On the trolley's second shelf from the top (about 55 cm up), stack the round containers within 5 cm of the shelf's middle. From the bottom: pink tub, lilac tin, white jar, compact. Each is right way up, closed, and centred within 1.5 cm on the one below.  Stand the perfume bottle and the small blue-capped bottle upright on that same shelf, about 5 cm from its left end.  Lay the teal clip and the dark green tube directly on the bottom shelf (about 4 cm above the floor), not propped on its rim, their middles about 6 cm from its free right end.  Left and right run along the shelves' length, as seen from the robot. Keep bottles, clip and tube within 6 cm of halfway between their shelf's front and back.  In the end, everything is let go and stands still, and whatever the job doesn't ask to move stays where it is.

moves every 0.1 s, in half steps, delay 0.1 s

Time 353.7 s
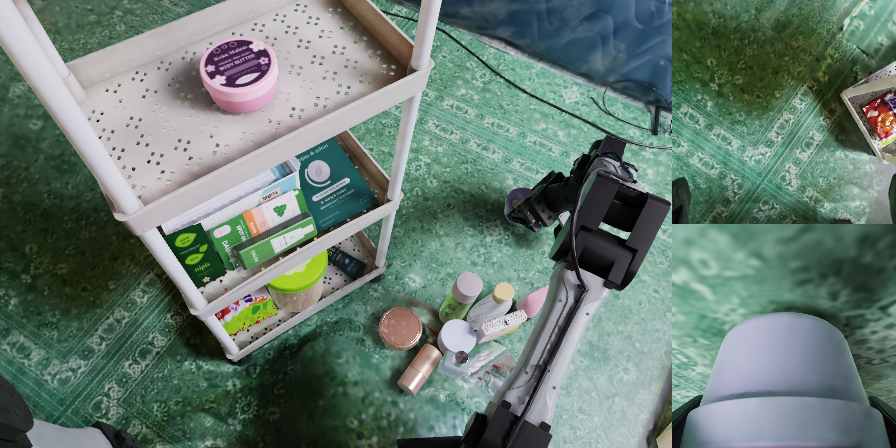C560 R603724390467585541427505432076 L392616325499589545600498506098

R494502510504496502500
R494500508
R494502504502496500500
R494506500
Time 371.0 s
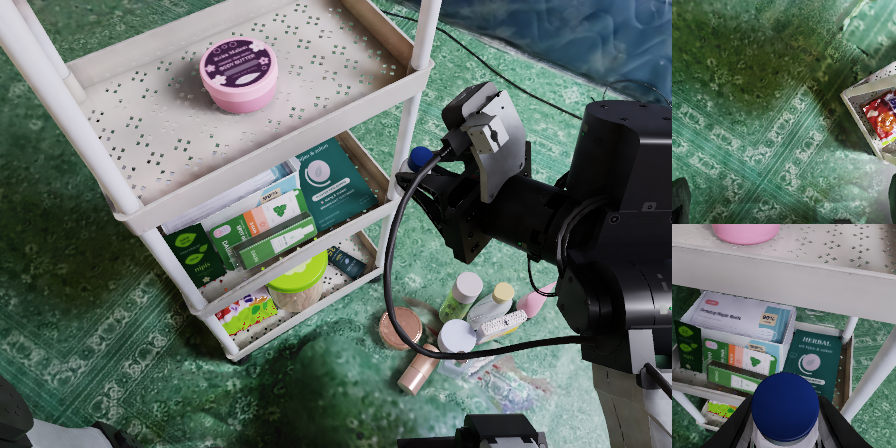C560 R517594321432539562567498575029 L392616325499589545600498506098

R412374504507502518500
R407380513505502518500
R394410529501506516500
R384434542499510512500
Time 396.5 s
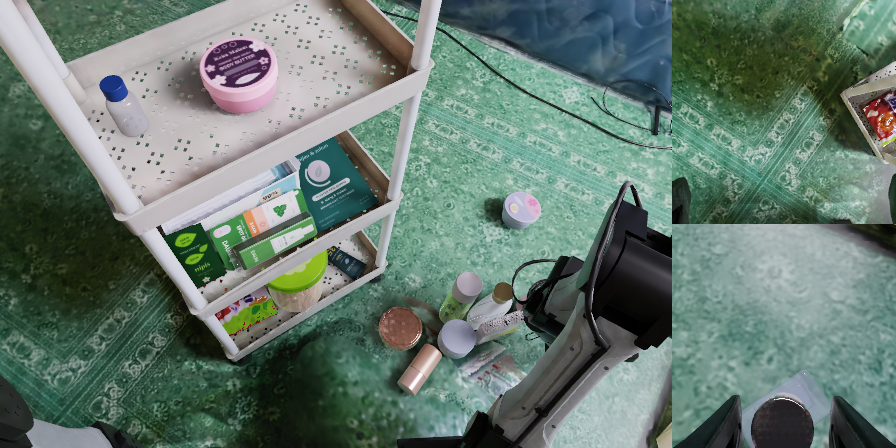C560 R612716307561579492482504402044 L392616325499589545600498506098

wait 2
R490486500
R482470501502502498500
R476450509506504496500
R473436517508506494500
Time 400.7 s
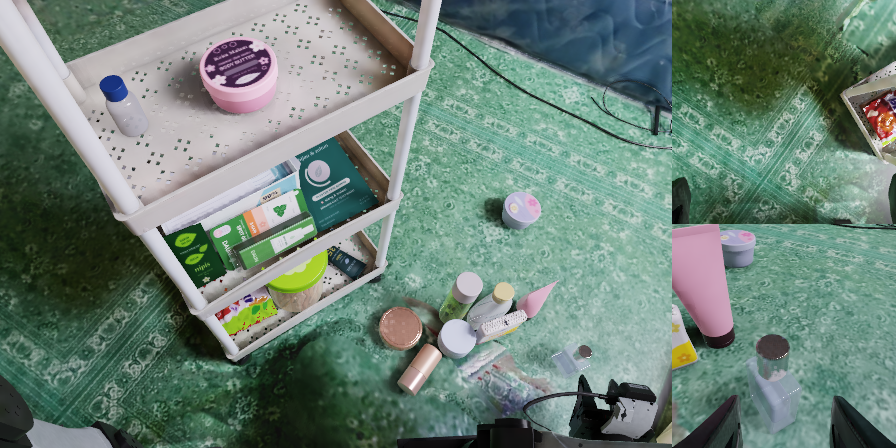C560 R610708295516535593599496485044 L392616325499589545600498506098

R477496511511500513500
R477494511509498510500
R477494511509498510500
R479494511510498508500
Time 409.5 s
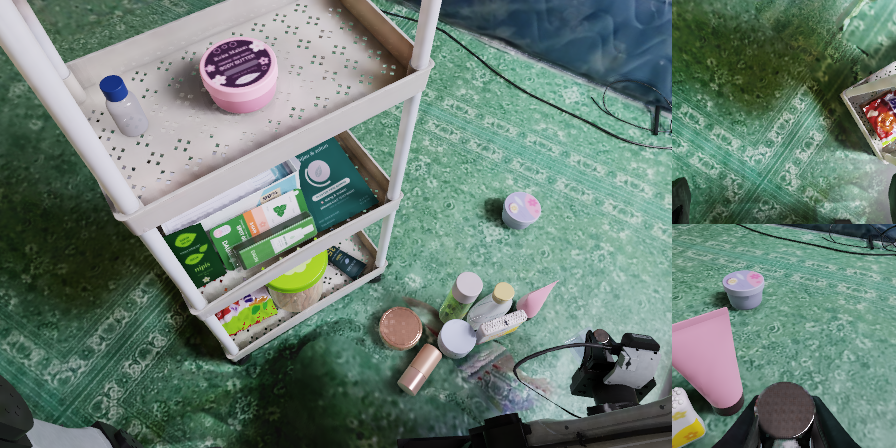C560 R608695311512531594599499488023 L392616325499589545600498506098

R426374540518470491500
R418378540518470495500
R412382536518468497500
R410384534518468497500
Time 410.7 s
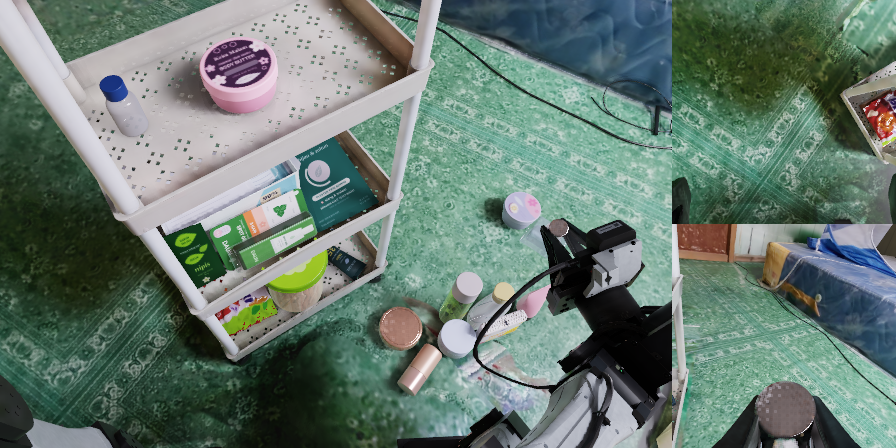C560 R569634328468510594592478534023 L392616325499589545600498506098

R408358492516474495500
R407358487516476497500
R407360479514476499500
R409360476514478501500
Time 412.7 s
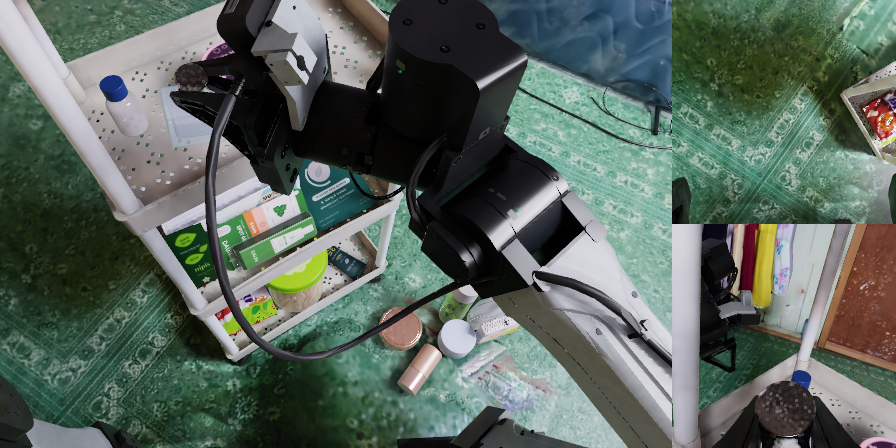C560 R470567318406507532531483594023 L392616325499589545600498506098

R459480526473514485500
R469470523478512491500
R473474521486510495500
R473484519488508495500
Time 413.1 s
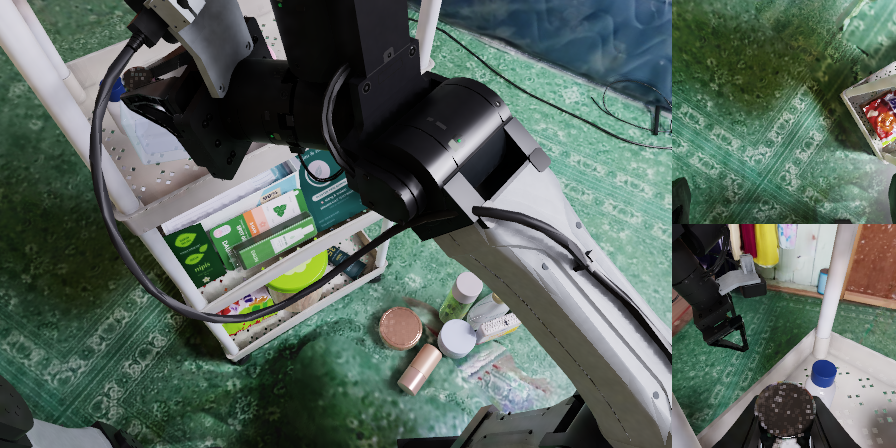C560 R461570321409527532532497595023 L392616325499589545600498506098

R486494509496506500500
R496498504502504504500
R504494500504504506500
R508496496
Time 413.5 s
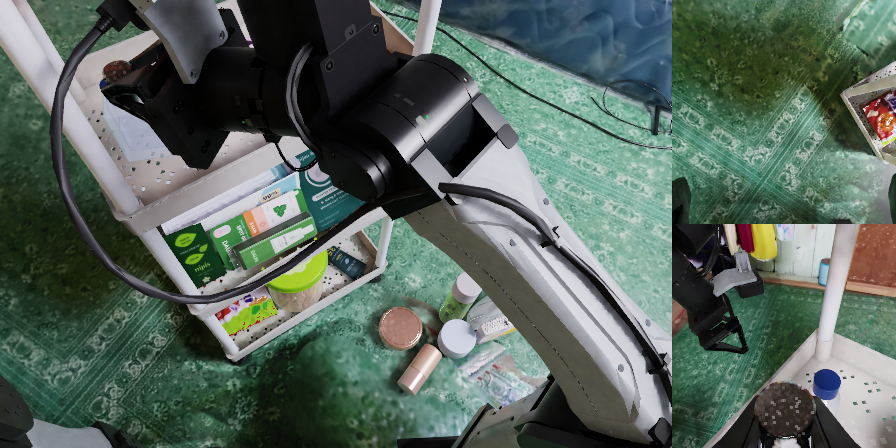C560 R458571323410530532533501594023 L392616325499589545600498506098

R502500502500504500500
R494510510498504498500
R496508510
R496506510
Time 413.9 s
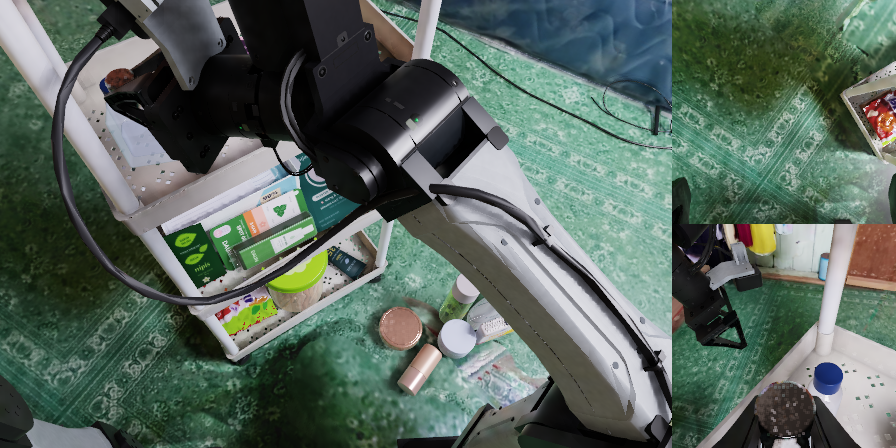C560 R457573323411531532534502594023 L392616325499589545600498506098

R496506510
R498504508
R498502506
R498502506
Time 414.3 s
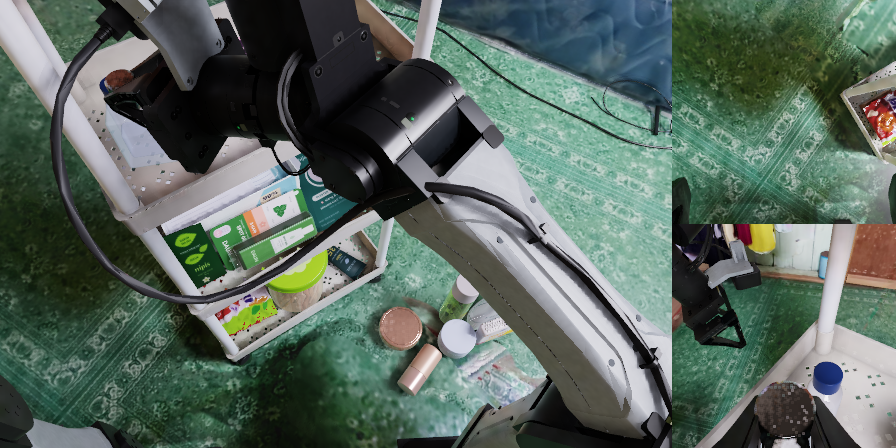C560 R457573323411532532534502594023 L392616325499589545600498506098

R498502506
R498502506
R498502506
R498502506
R498502506
R498500504
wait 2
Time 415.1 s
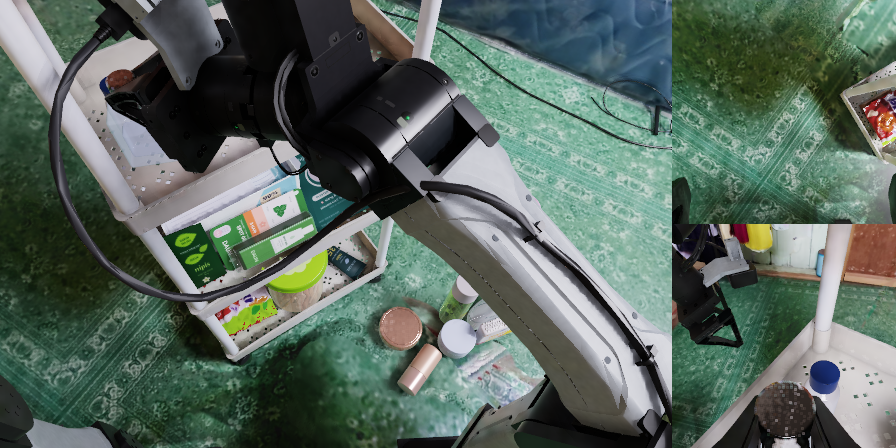C560 R456574324411533533535502594023 L392616325499589545600498506098

R500496500
R500496500
R500496500
R500496500
R500496500
R500496498
R500496500
R500496500
R500496500
R500496500
R500496500
R500500500
R498506500
R496514500
R494522500
R496518500
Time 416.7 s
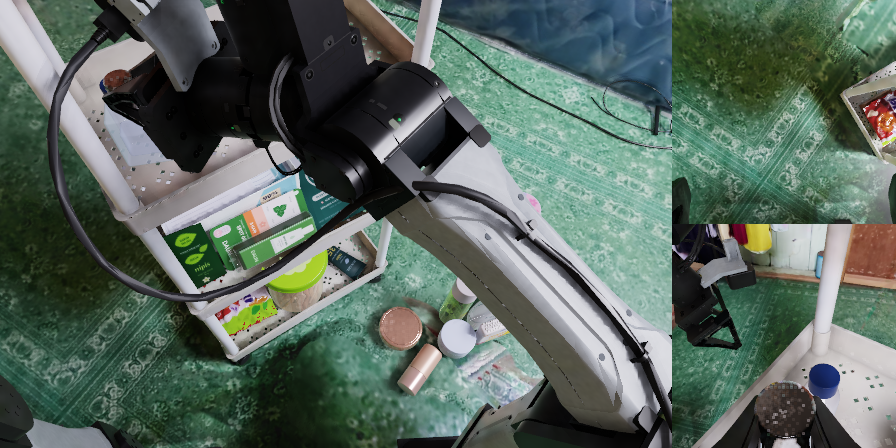C560 R455576325411532533535502594023 L392616325499589545600498506098

R496510500500500498500
R498510502
R494514504498500498500
R492518506
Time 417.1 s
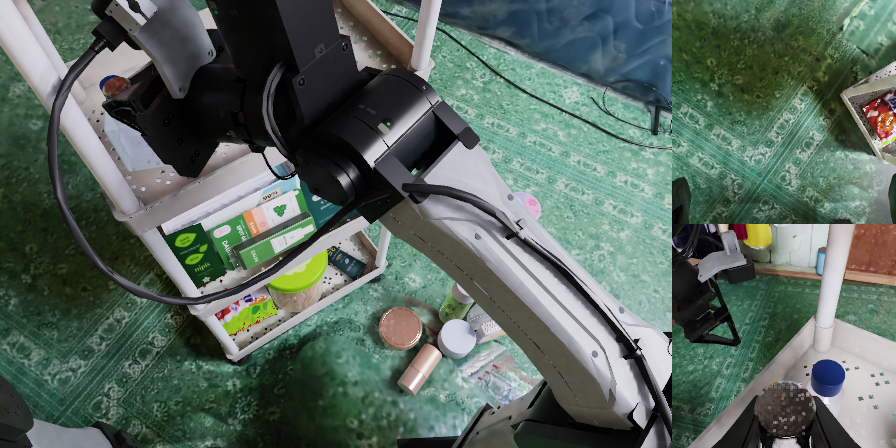C560 R454577325411533533535502594023 L392616325499589545600498506098

R490520506
R492524506496500496500
R496528504494500494500
R498530504494500492500
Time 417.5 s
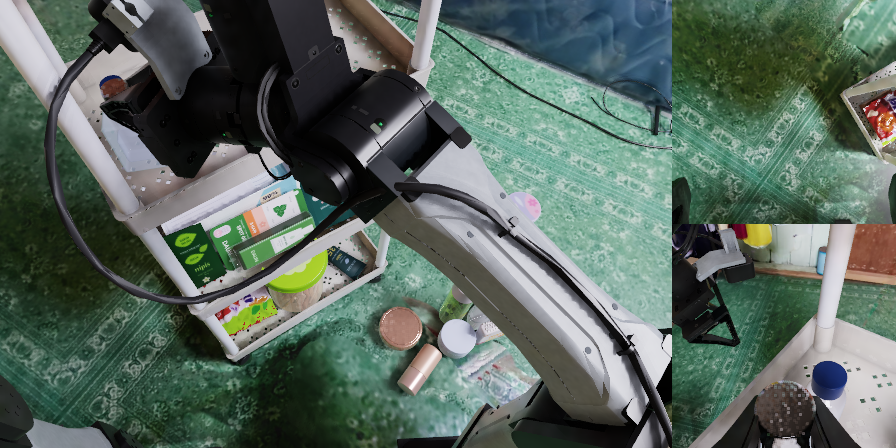C560 R454578326411533532535502594023 L392616325499589545600498506098

R498530504494500492500
R496536506492500492500
R496542506492500490500
R496542506491500490500
R494548506491500488500
R494554508489500487500
R494556508489500485500
R492562508489500485500
R500500500500500500500
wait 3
R500504500500500500522
R500504500500500500522
R500504500498500498512
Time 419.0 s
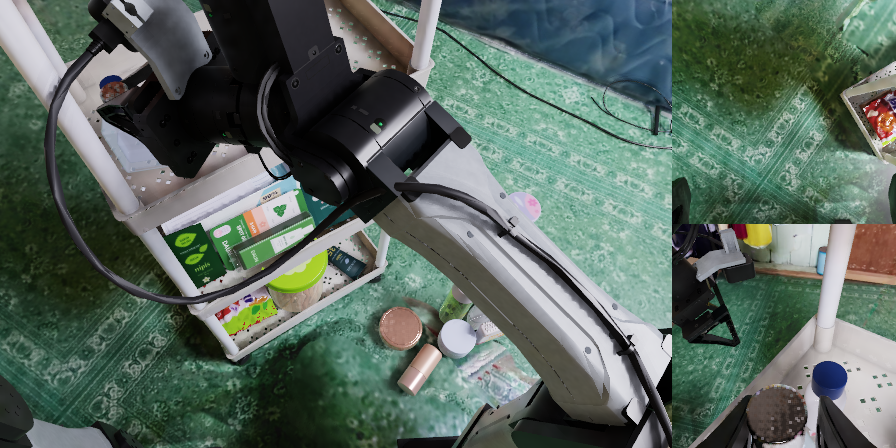C560 R454578326411533533535502594038 L392616325499589545600498506098

R500506500
R500506500
hold
R520504493500498498500
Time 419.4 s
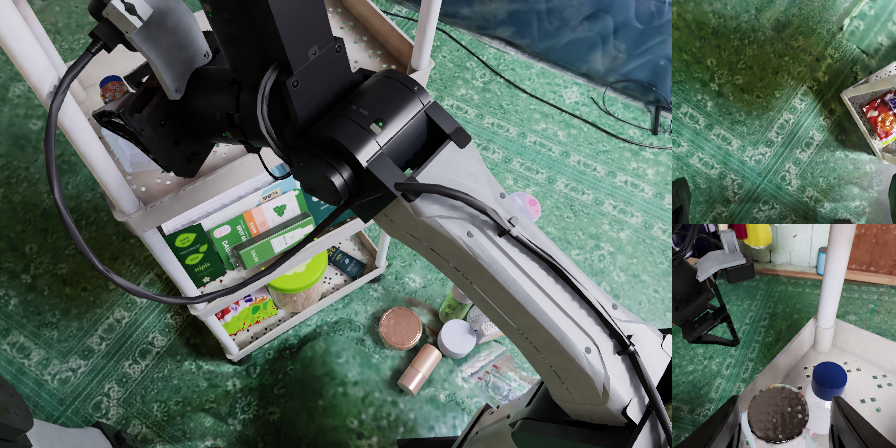C560 R454578326411533532535502594044 L392616325499589545600498506098

R539504486500496496500
R555498477
R567486471
R578478462502498500500
R586484456500500498500
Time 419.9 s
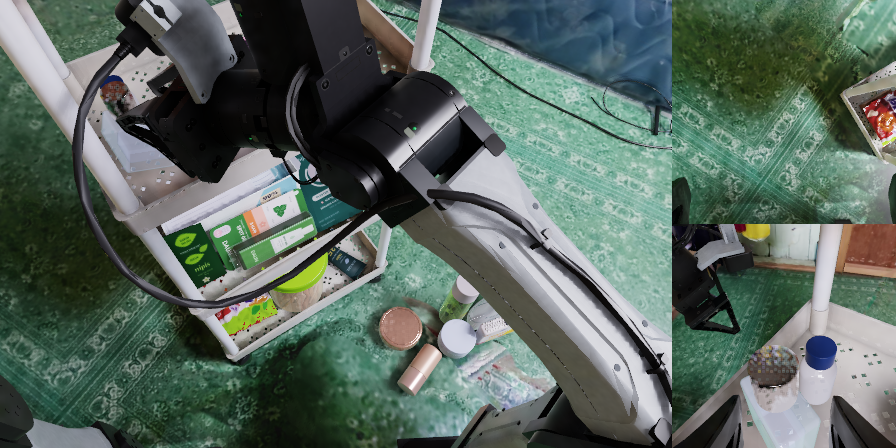C560 R460577324412535533536503593044 L392616325499589545600498506098

R605508447496516494500
R619526444492532492500
R626558452489550487535
R630578468487564485535
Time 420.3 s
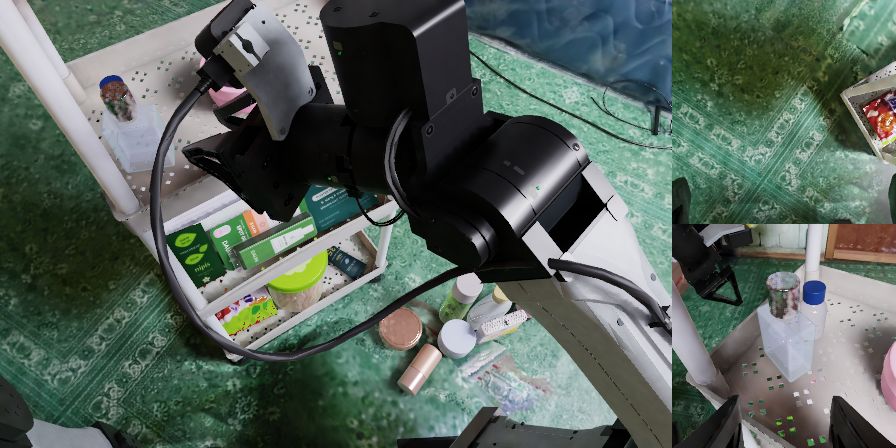C560 R477578314416538539544504590053 L392616325499589545600498506098

R614614494483572481516
R603638517479578479500
R590652534479580481500
R586654538481582483500
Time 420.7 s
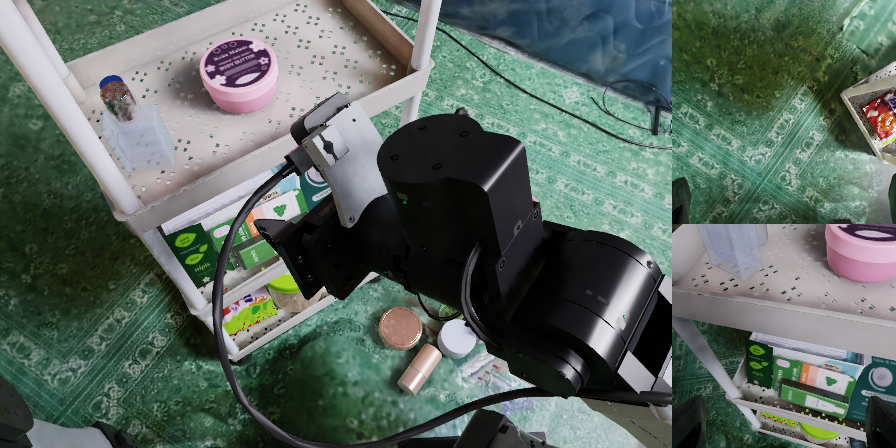C560 R494599310439552560572505569078 L392616325499589545600498506098

R582650538485580487500
R580642536488580491500
R579646532490578492500
R577648528492578492500
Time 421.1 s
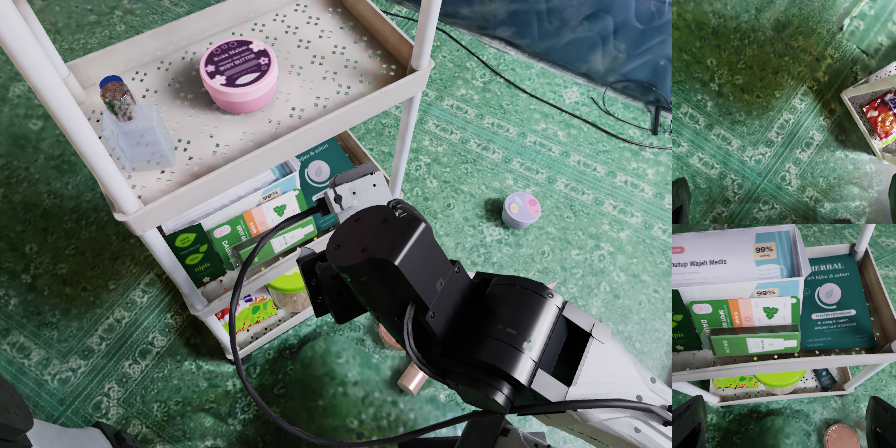C560 R503622314465562570591503542078 L392616325499589545600498506098

R577646522496576492500
R575646518498574494500
R581644514502574494500
R588640510504576496500
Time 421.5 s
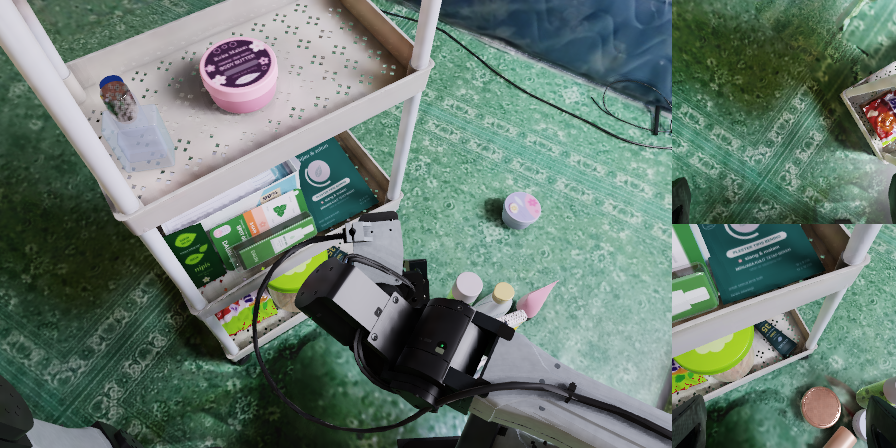C560 R514650317499568573600497504078 L392616325499589545600498506098

R590638504506574496500
R590634498508570496500
R595632491510568496500
R597630485512566497500
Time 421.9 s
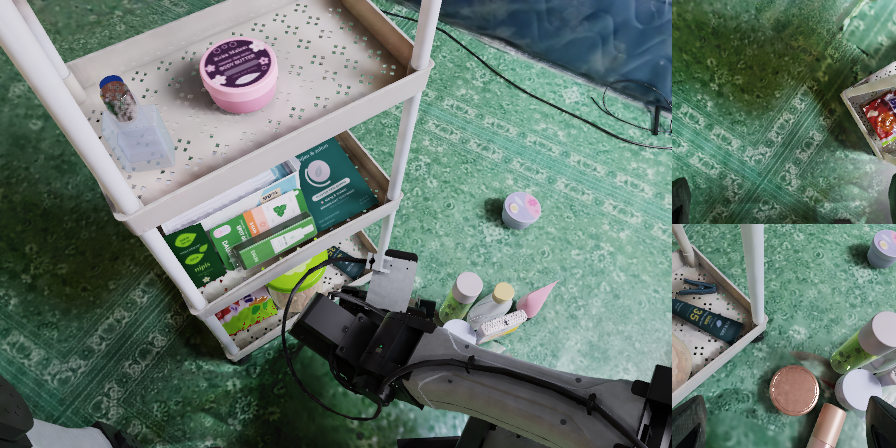C560 R523672317523568569597493475078 L392616325499589545600498506098

R599624477514564497500
R601618473514560497500
R600608469516554497500
R598600467514550497500
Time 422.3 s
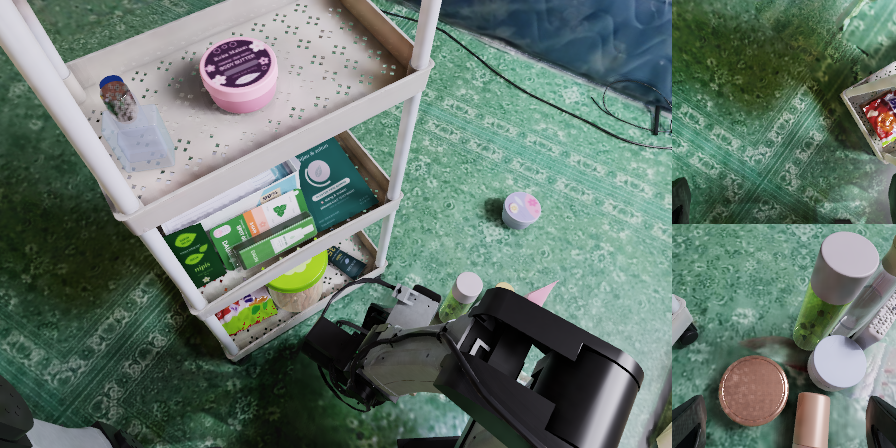C560 R536694315544566561584494447078 L392616325499589545600498506098

R594582463512538495500
R592568462512530493500
R578544468507516488500
R567528473503508484500
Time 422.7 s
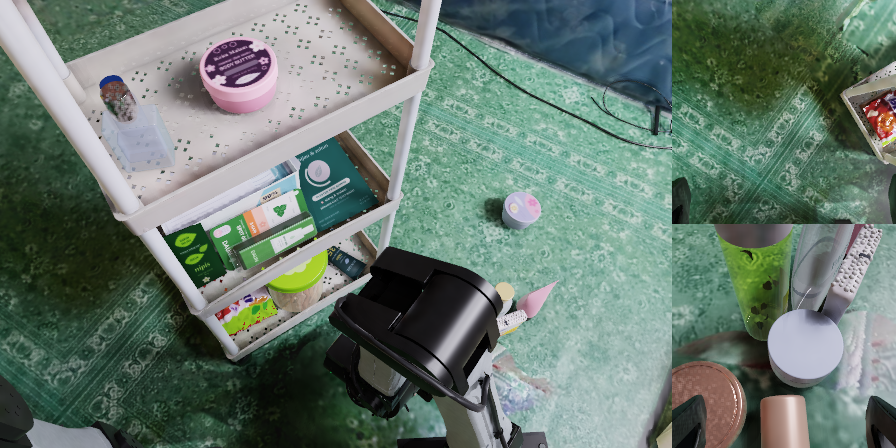C560 R547710310553564556573499431078 L392616325499589545600498506098

R553512485501504484500
R547506490499502484500
R542502494497500484500
R542502494495498484500
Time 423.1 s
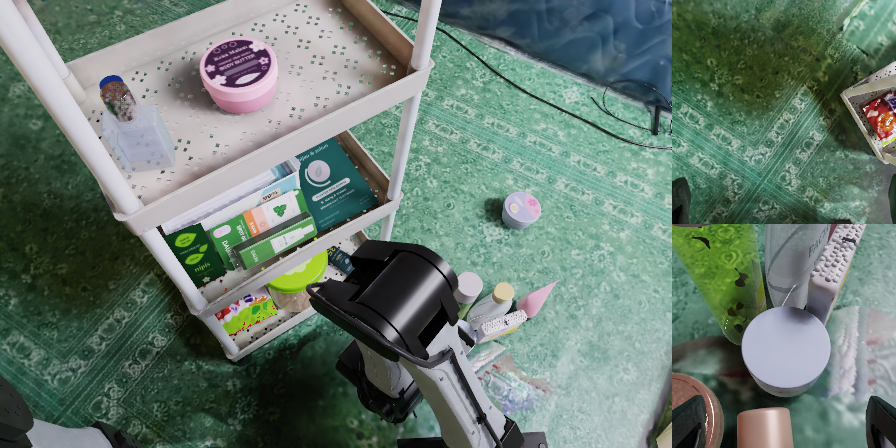C560 R550715310555562556570503429078 L392616325499589545600498506098

R540502492491498484500
R539500488489498481500
R533496486491498484500
R529494485493498486500
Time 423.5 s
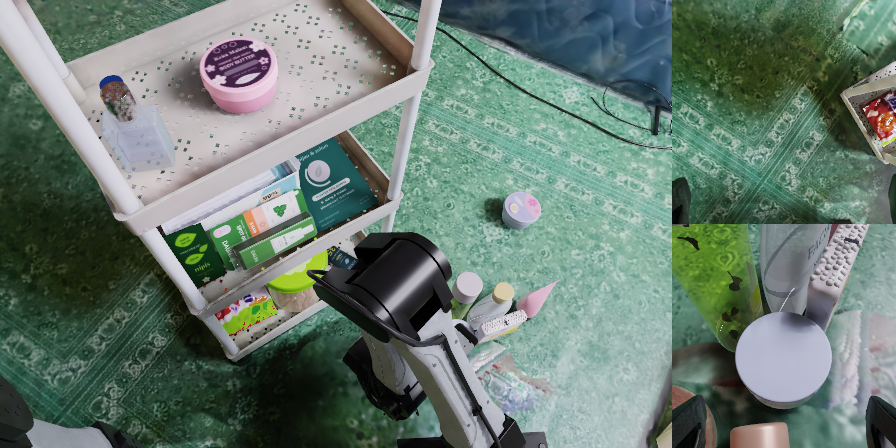C560 R552717312555562556571502429078 L392616325499589545600498506098

R516492493496498490500
R508492496500500494500
R508492496
R510492498
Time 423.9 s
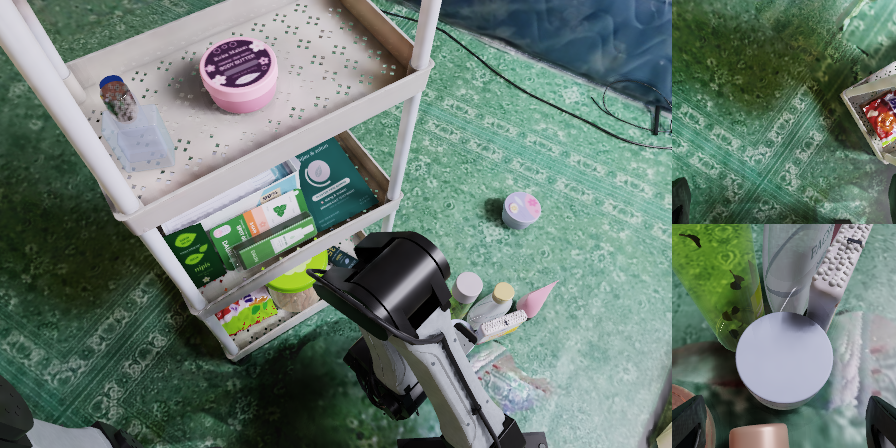C560 R552717312555562557571501430078 L392616325499589545600498506098

R512492497
R512492495
R512492495500500494500
R512492495
R514492495500500494500
R512492497500500494500
R512492495498500494500
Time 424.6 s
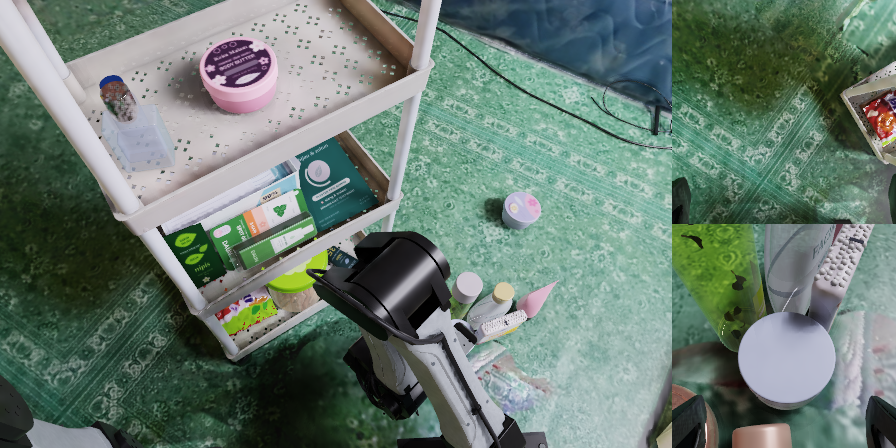C560 R552717312554562557571503430078 L392616325499589545600498506098

R514492493498500492500
R512492493498500492500
R512492495498500492500
R512492495498500494500
R514492495498500494500
R512492495498500494500
R512492495498500492500
R512492495498500494500
R512492495500500494500
R512492495498500494500
R512492495498500492500
R512492495498500492500
R512492495500500494500
R514492493498500494500
R514492493498500492500
R514492495498500492500
R520496493496500490500
R526498491495500488500
R530500491495500488500
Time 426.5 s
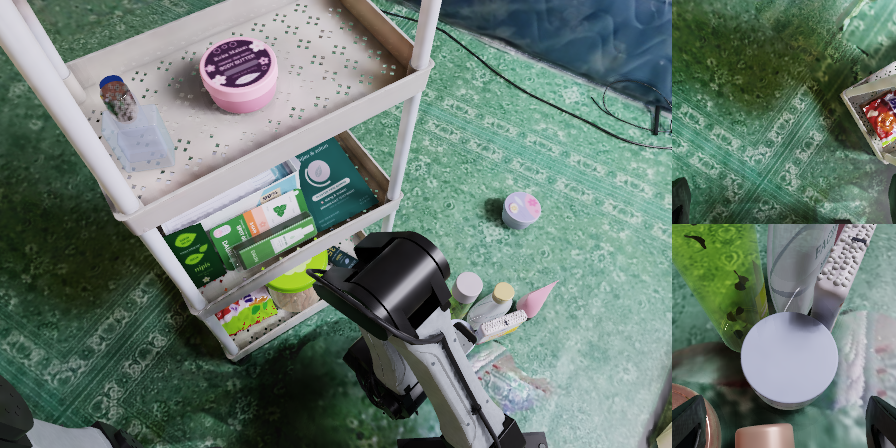C560 R552717313554562557571503430078 L392616325499589545600498506098

R534500492493502486500
R537500490493500484500
R534500492493500484500
R537498490491500484500
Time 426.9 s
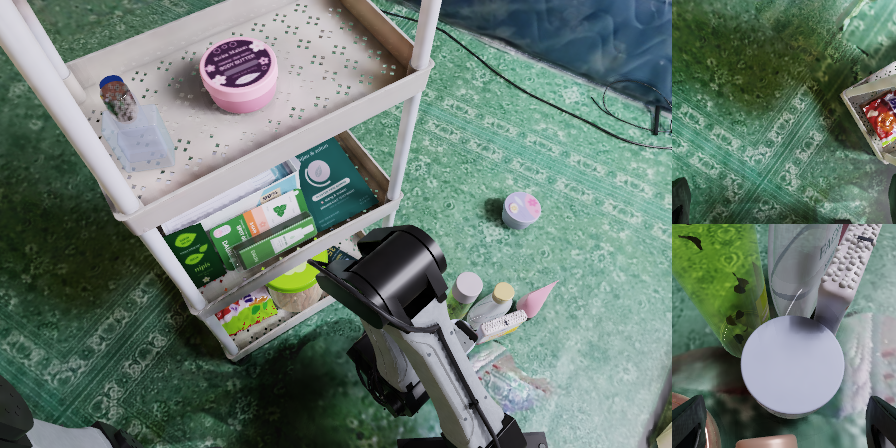C560 R553719314554561557571504429078 L392616325499589545600498506098

R536498492491500484500
R532500492491500486500
R533502488489500485500
R526506491491498490500
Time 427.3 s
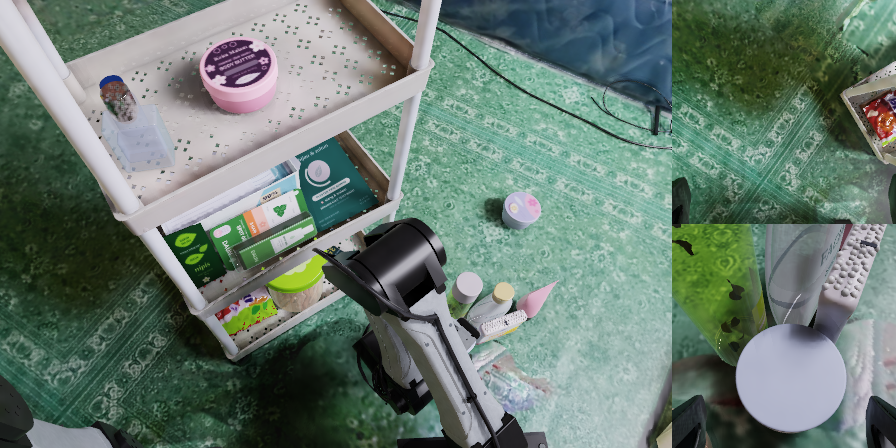C560 R555720315555561557571502429078 L392616325499589545600498506098

R522510493490498492500
R522514493488498491500
R518514497490498494500
R518512499492500494500
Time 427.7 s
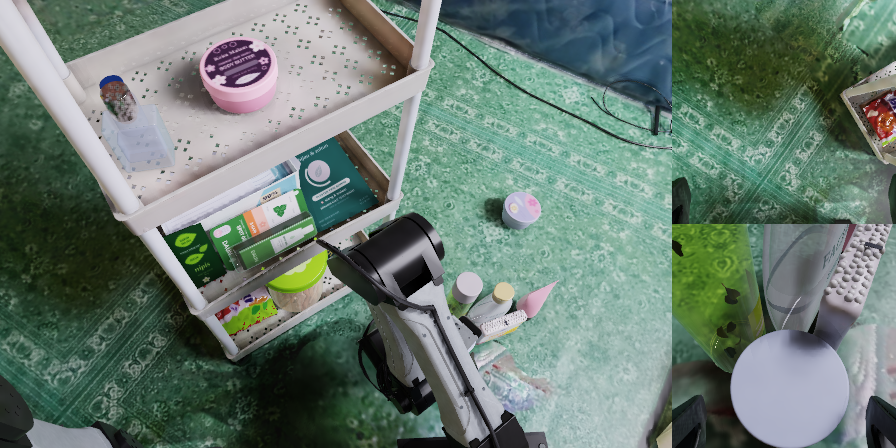C560 R556721317555561557571502430078 L392616325499589545600498506098

R518512497490500494500
R520512497492500494500
R520514497492498496500
R520514495490498494500
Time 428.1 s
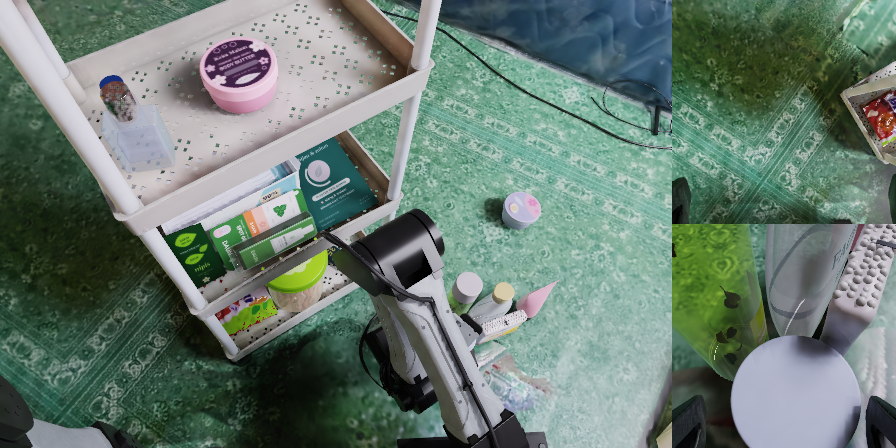C560 R557723319555560558571504429078 L392616325499589545600498506098

R520516493488498493500
R518514497490498494500
R520516497490498494500
R520514497490498494500
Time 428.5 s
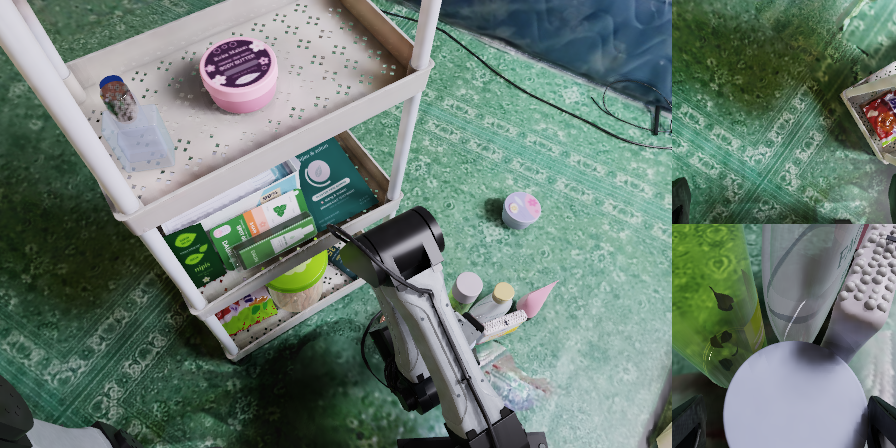C560 R558725320555560558571503430078 L392616325499589545600498506098

R520514495490498494500
R516510493490498494500
R512506491490498494500
R506500492496500498500
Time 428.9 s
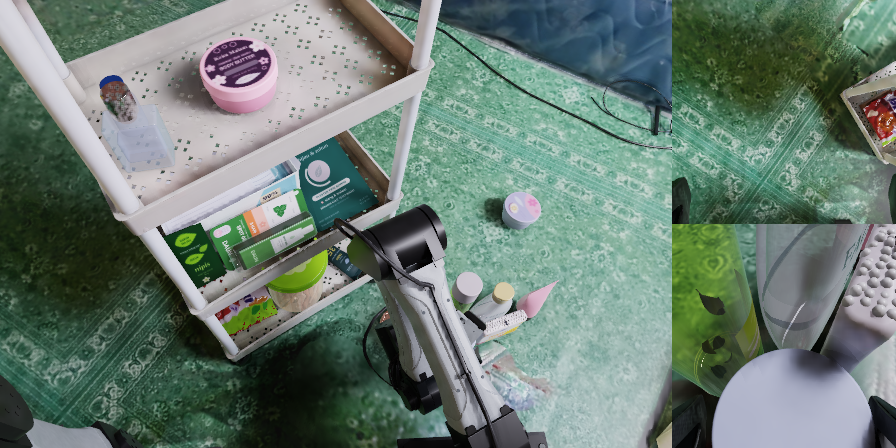C560 R560727321555561557572501430078 L392616325499589545600498506098

R502496496500500498500
R502496496
R504496496
R504496496
R504496496
R504496496
R504496496
R506496496
R504496496
R504496494
R506496494
R506496494
R506496494
R506496494
R506496494
R506496494
R506498494
R506498494
R506498494
R506498494
R506498494
R506498494
R504498494
R504498494
R504498494
R504498494
R504498494498502498495
R506498494498502498495
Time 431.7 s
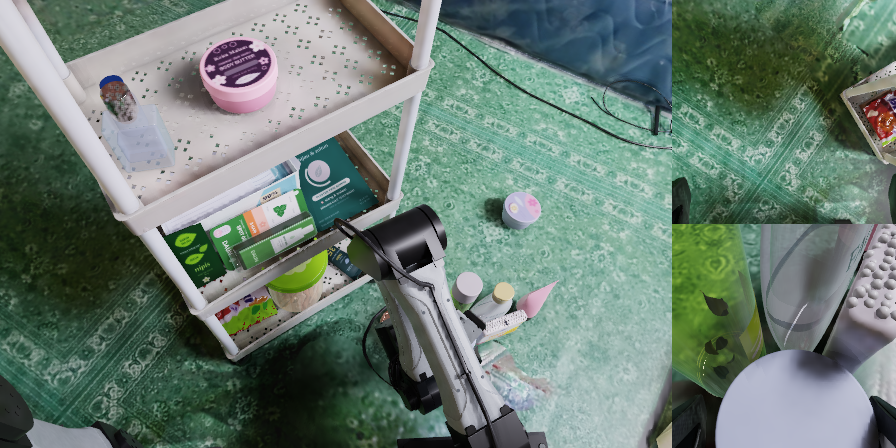C560 R560726321555560558572502430077 L392616325499589545600498506098

R506498494498502498492
R504496496498502498492
R502496496498500498492
R502496498500500500492
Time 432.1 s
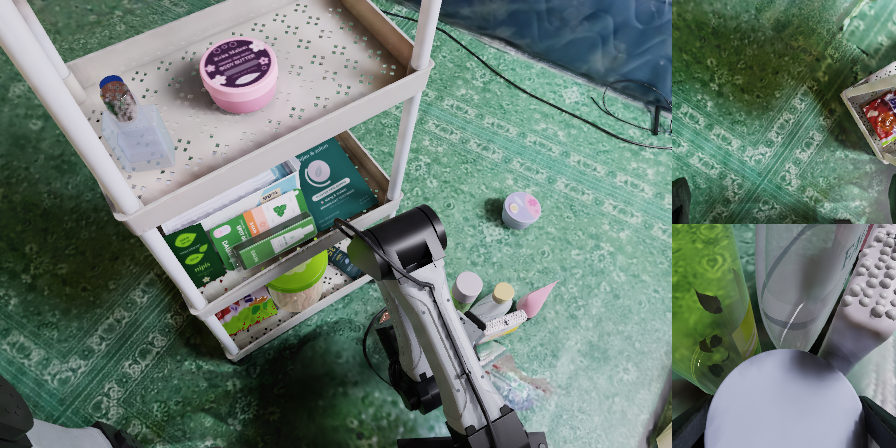C560 R560727320556561557571500430067 L392616325499589545600498506098

R502496498500500500492
R502496498500500500495
R502496498500500500495
R505478488500500498506
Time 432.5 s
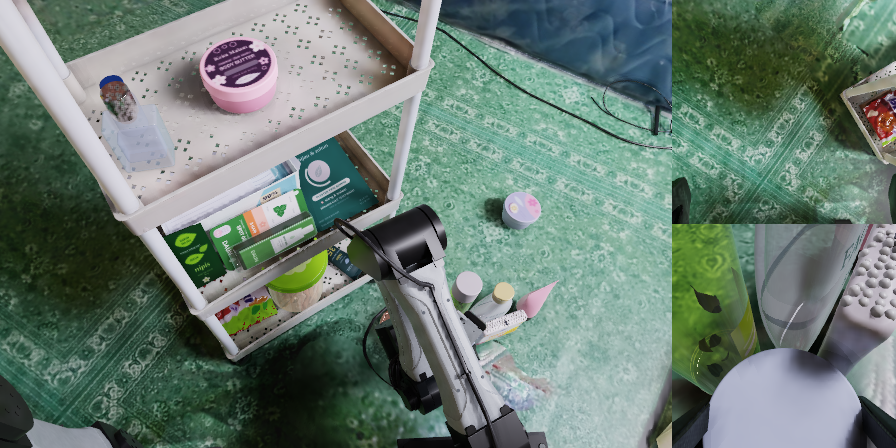C560 R560727320555560557571500430065 L392616325499589545600498506098

R507462478502502496500
R507448474
R505442478506502498500
R503448486508502498500
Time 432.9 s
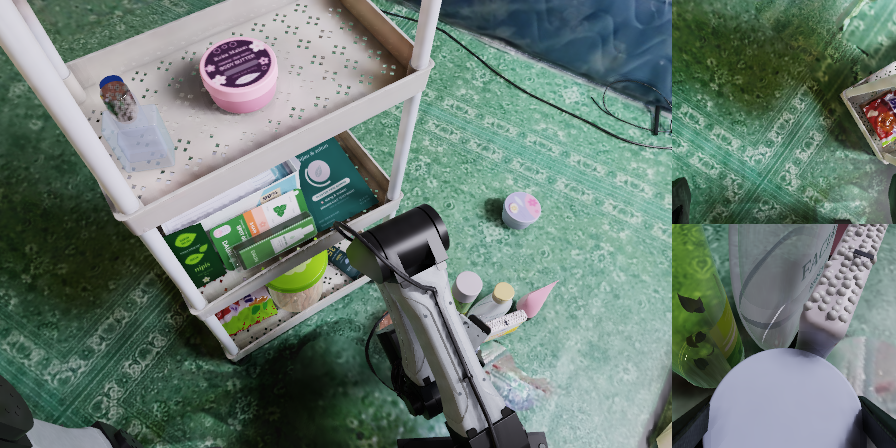C560 R561722316556561556572498430065 L392616325499589545600498506098

R503456488506504498500
R498462494506504498500
R496460498508504500500
R496462500508502500500
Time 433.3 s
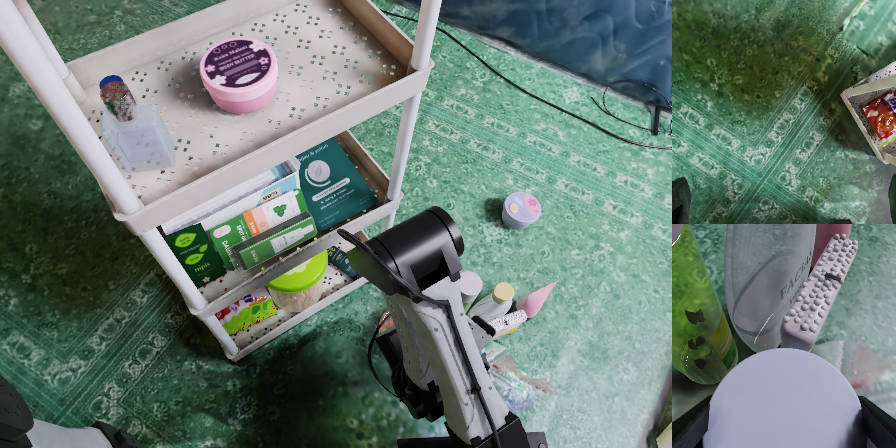C560 R561717314557561555572496431065 L392616325499589545600498506098

R496462498508502500500
R496462496506502498500
R496460496506502498500
R496456502508504500500
